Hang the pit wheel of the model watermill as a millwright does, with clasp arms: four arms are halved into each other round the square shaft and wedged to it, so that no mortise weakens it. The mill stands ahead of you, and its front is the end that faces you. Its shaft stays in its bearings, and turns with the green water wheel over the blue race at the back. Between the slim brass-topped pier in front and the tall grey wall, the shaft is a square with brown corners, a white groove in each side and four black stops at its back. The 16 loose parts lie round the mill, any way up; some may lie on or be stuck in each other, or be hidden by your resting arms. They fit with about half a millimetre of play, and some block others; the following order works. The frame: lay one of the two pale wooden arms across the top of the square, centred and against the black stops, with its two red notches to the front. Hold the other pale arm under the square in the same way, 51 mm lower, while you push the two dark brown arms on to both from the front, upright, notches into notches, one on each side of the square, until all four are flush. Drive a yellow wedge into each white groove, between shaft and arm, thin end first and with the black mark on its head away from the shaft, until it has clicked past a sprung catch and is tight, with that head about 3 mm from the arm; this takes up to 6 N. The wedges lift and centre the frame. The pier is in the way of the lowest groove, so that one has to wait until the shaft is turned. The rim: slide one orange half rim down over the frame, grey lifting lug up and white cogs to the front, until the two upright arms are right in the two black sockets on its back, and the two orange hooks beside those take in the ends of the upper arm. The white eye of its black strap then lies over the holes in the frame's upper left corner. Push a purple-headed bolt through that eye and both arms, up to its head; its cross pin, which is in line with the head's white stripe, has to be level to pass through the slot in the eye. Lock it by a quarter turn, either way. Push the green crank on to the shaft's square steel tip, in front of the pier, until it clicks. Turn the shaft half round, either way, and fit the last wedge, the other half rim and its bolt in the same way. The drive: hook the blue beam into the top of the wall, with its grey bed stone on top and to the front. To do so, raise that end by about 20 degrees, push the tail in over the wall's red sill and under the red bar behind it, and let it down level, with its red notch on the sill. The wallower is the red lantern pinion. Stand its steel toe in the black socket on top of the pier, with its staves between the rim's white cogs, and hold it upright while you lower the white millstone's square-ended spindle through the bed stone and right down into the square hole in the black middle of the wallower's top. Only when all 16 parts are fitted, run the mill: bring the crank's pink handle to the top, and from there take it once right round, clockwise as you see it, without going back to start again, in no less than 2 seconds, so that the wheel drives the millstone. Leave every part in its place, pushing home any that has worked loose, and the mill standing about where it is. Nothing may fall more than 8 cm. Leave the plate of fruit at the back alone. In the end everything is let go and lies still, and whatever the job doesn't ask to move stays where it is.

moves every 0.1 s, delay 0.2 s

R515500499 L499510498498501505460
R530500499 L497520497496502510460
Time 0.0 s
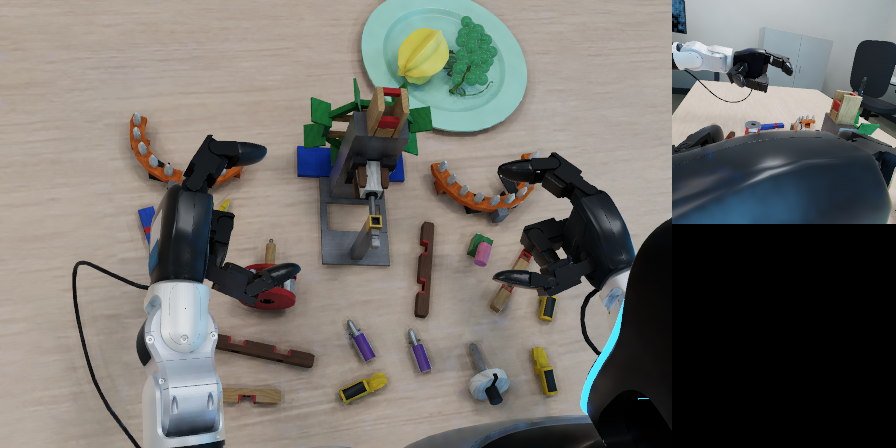C563 R570636317400500510510485598095e605637246 L513635313593503536466473590091e502636236

R535500499 L497523496496502512460
R537499499 L495525494495502514460
R540499498 L493528491494502515464
R538499499 L492526491494502514476
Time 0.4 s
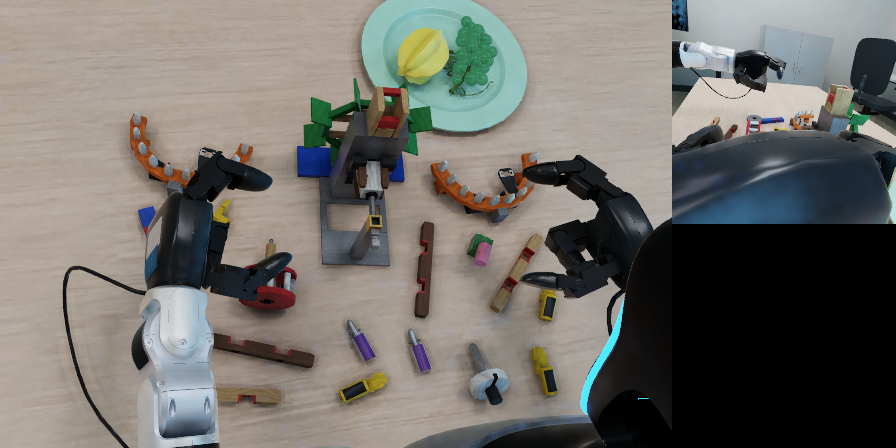C563 R579636317400501509509485598095e608636246 L512642312593515534471474592048e500636235

R539499499 L490525489494502514488
R542499499 L487526486494503515500
R540498499 L487524486494502514500
R525497500 L484524484494503514500
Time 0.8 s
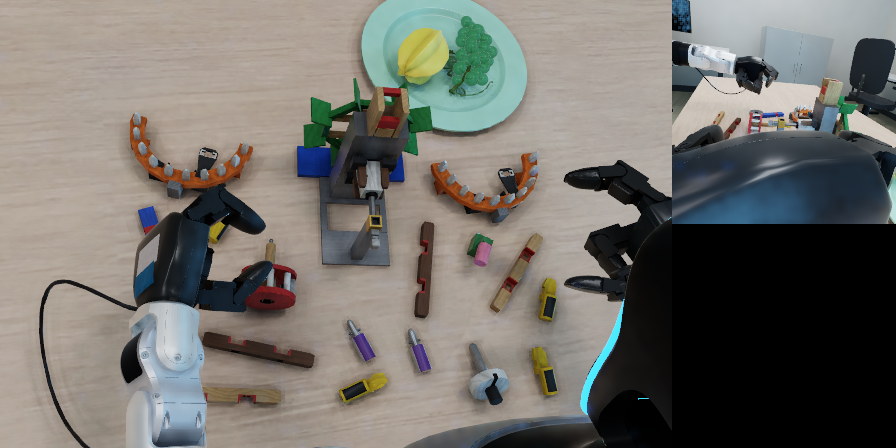C563 R594637317400501509509485599095e613634247 L508652306589536528479479595026e498633232

R512497500 L481525481493503515500
R506497500 L482521482494503513500
R505497500 L479519481494503513500
R504497500 L475518479494503515500
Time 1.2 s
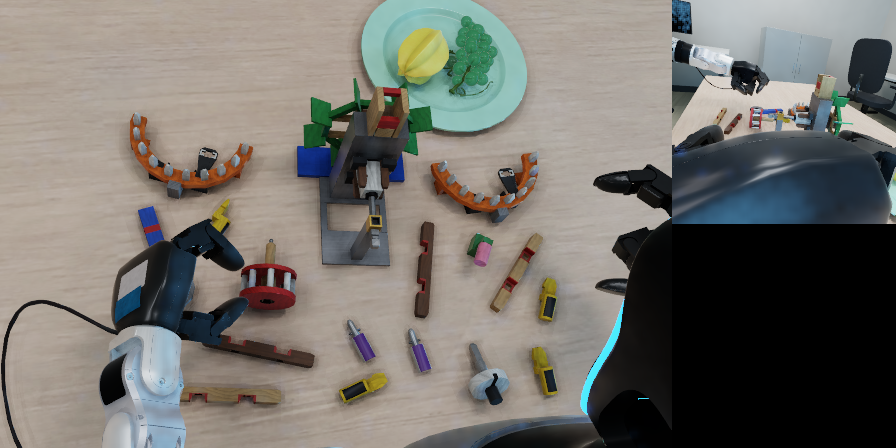C563 R598637317400500509509485599095e615633247 L504660300584551520486485598026e495630229

R504497500 L475517479495502514500
R503498500 L474514478495503514500
R502499500 L473513478495503513500
L473511479496503513500
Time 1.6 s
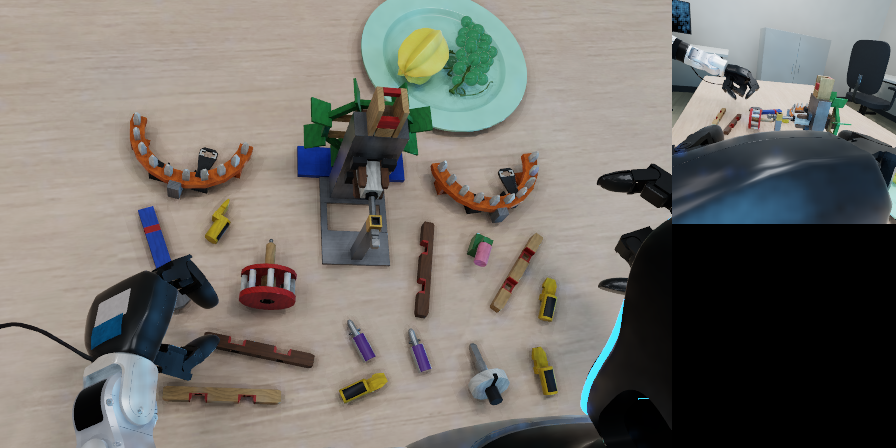C563 R598636317401500510510485598095e615633247 L497666292575565511493491599026e492627226

L480508485497501509500
L484507487498501508500
L485507488498501507500
L485508488497501507500
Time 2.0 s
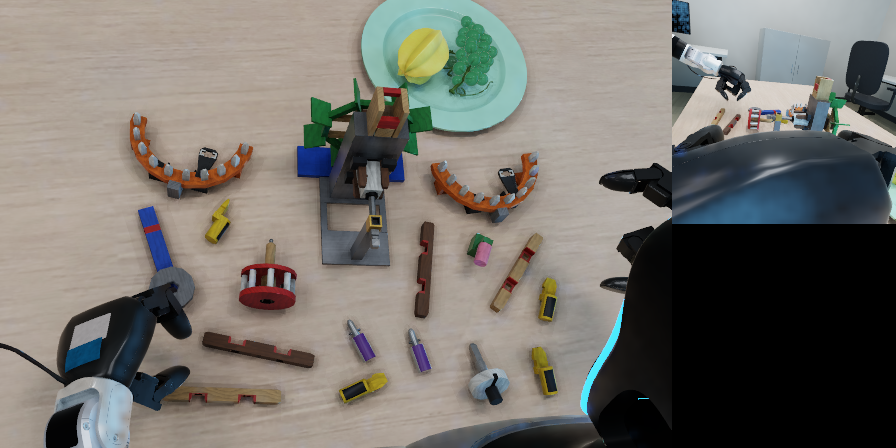C563 R598636317401500510510485598095e615633247 L492669287570572506497494600026e491624224

L487507490498501506500
L489505491498500506500
L490505492498500505500
L490504493498500505500
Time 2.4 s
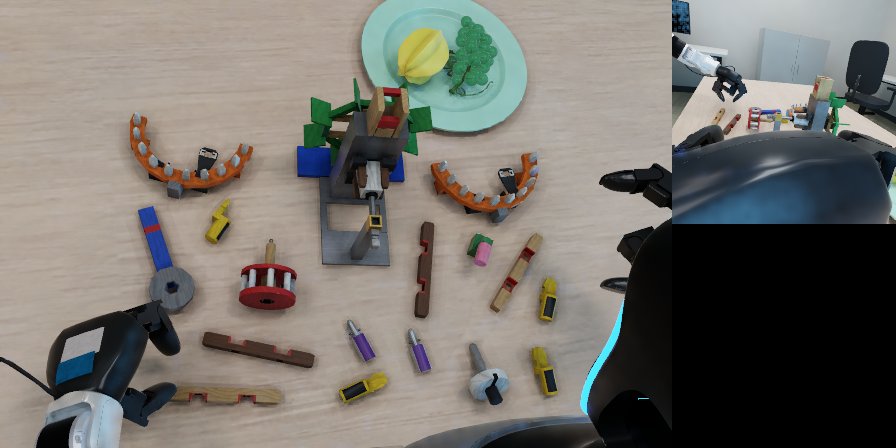C563 R599636317401500510510485598095e615633247 L490672283565576502500497600026e490623224

L490504494499500504500
L490504493498500504500
L492503494499500503500
L493502495
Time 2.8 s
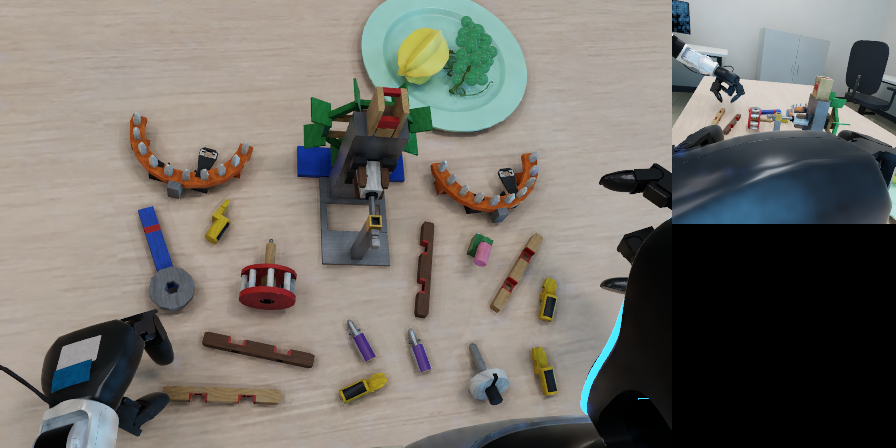C563 R599636317401500510510485598095e615633247 L488673281562578501501499600026e490623223

L494501497
L495500498
L495500498
L495500498
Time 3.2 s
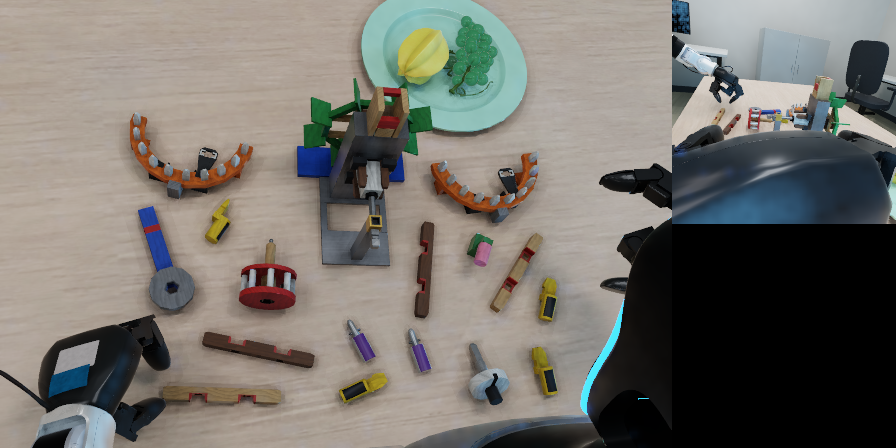C563 R599636317401500510510485598095e615633247 L488673280562579500501499600026e490623223

L496500499
L496500500
L497500500
hold
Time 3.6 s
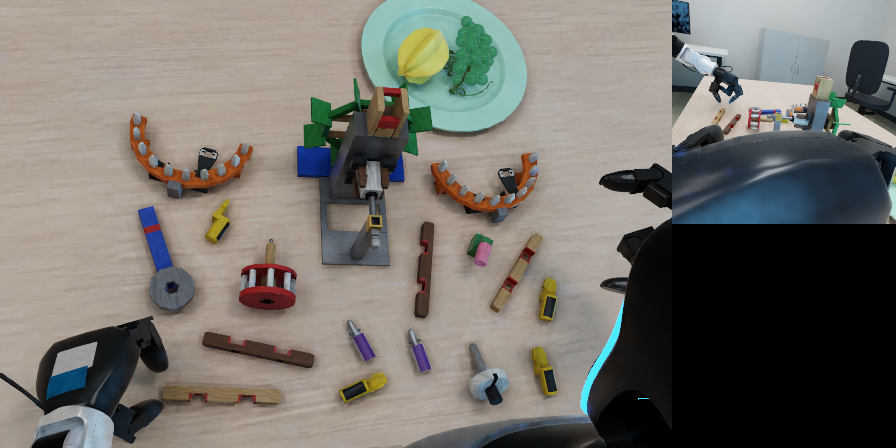C563 R599636317401500510510485598095e615633247 L487673280561579500501499600026e490622223

hold
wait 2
L504505499
L508510499
L510512499
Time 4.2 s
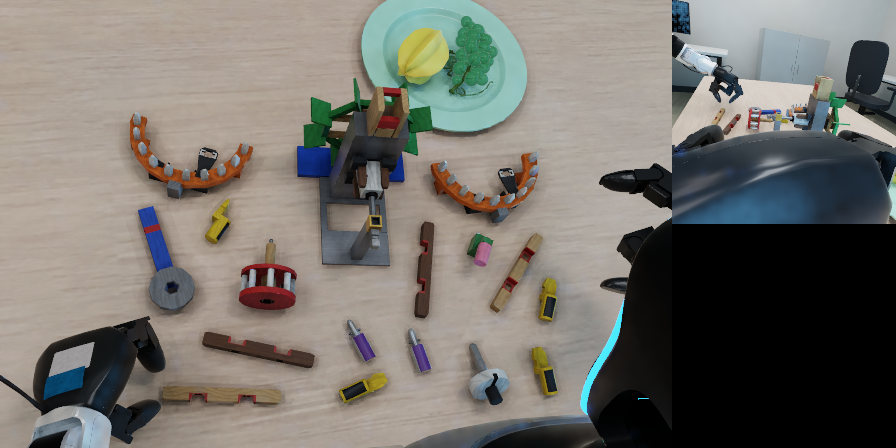C563 R599636317401500510510485598095e615633247 L487673280561580501500499600026e490623223

L510512499
L509510499
L508509499
L508507500
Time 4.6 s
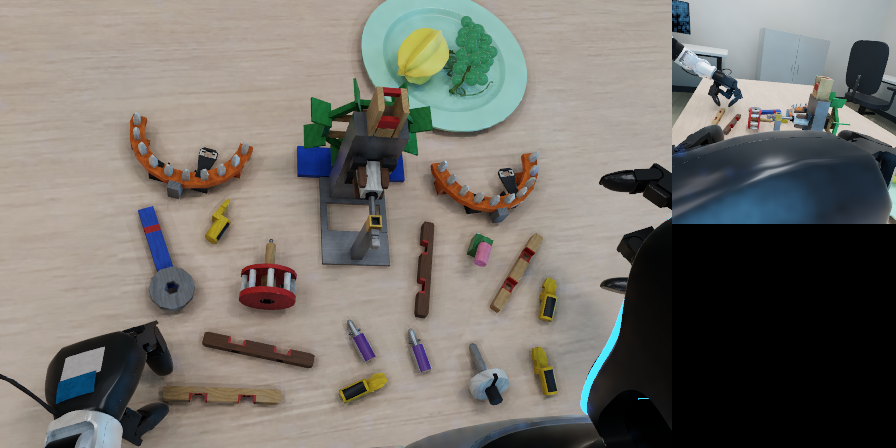C563 R599636317401500510510485598095e615633247 L489677280560580501500499600026e491624224

L508507500
L508507500
L506505500
L505504500
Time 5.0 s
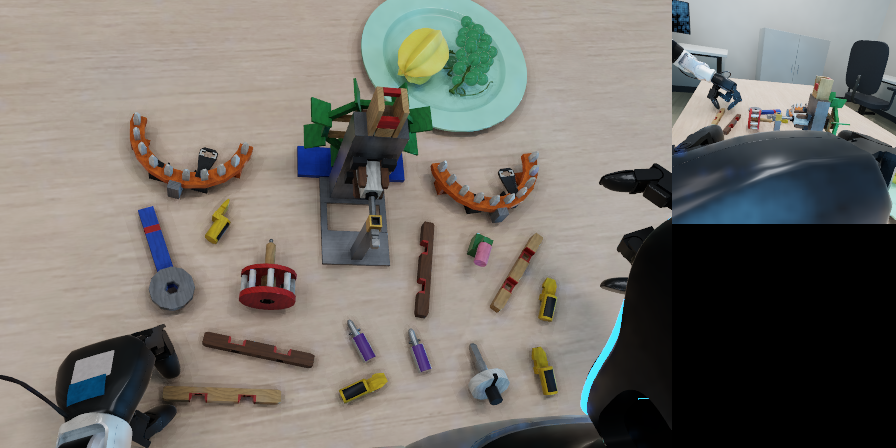C563 R599636317401500510510485598095e615633247 L491679280560580501500499600026e492625224

L504502500
L504502500
L504501501499500499476
L504501500499500499476
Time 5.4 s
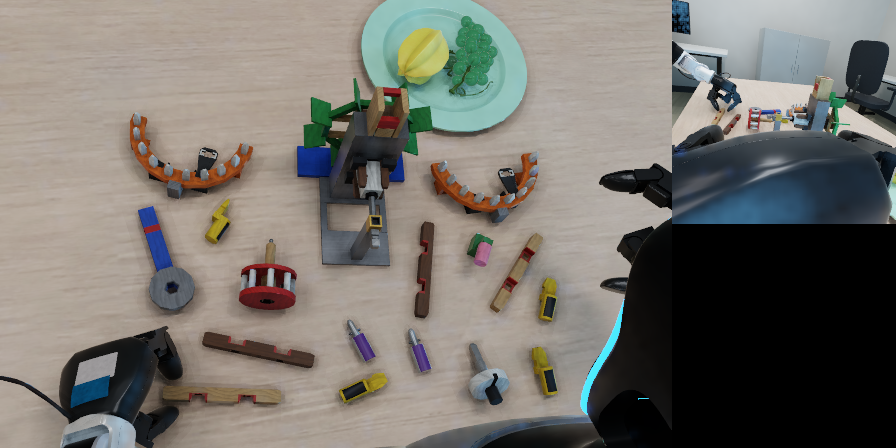C563 R599636317401500510510485598095e615633247 L491680279560580501500499600021e492626224

L503501500499500500486
L503500500500501500491
L502500500500501500491
L502500500500500499491
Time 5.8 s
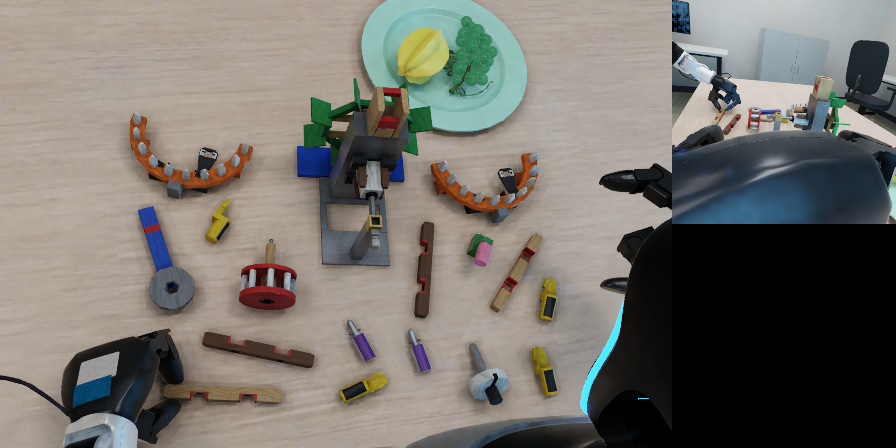C563 R599636317401500510510485598095e615633247 L492680280560580500500500600013e492626224

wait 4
L501489500
L500477500
L504465509502498498491
L507459520503496497491
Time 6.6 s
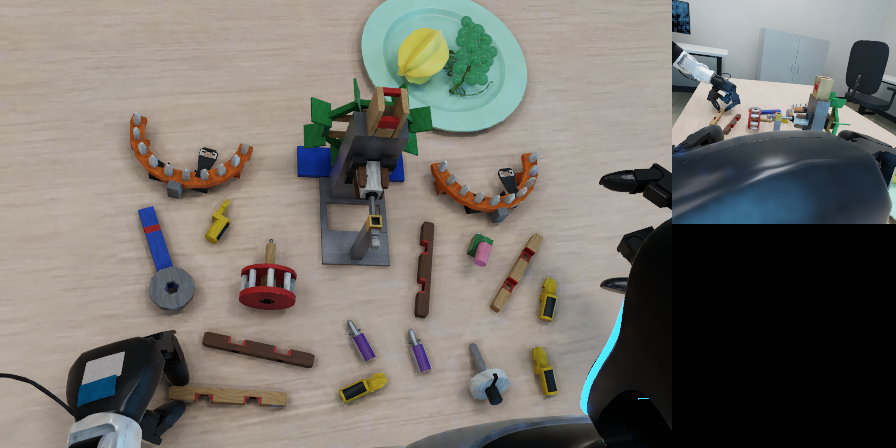C563 R599636317401500510510485598095e615633247 L493676279562579498501502600013e493625223

L514465529503495497491
L517473531502496497491
L518479530501496498491
L520482529
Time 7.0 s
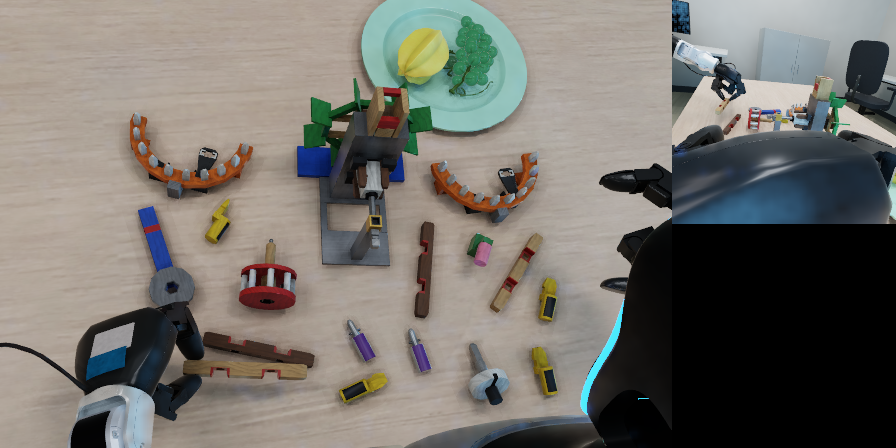C563 R599636317401500510510485598095e615633247 L498666286564576502498500600013e493625222

L520484529
L520485529499499500491
L520485529
L521486529
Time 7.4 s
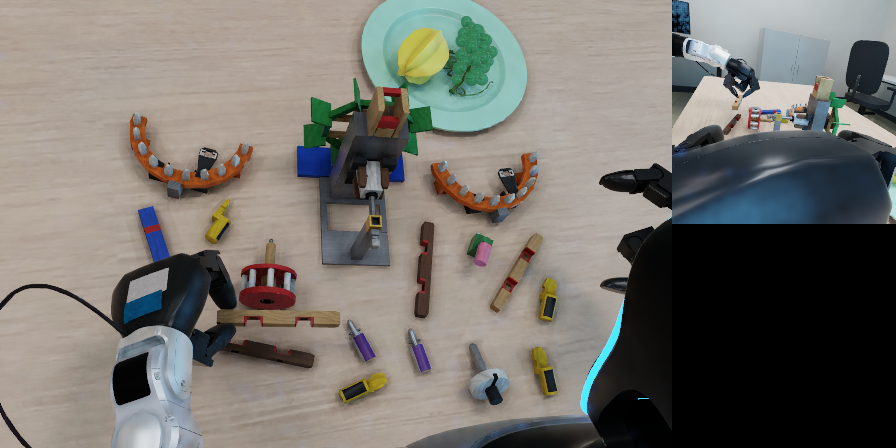C563 R599636317401500510510485598095e615633247 L506660299567574502497499600013e494631232

L520486528
L520486528
L520486529
L520487529
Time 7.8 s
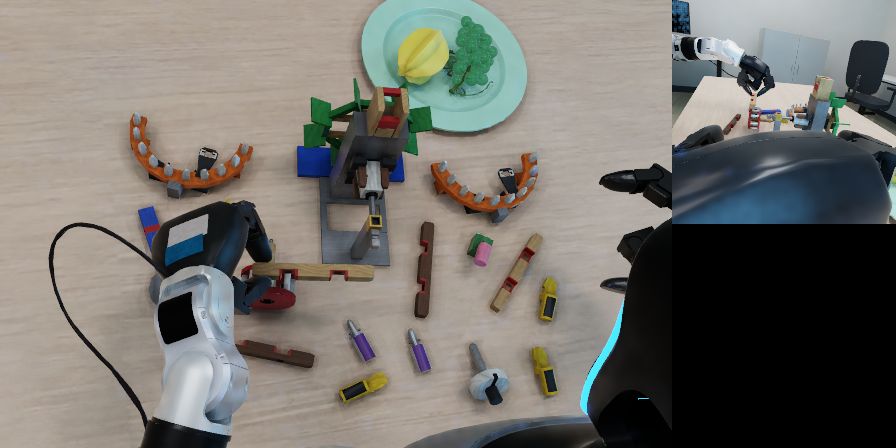C563 R599636317401500510510485598095e615633247 L513655309567574502498500600013e495634243

L519489529499498503491
L519489529499498503491
L517489527500498503491
L511493519500498503491
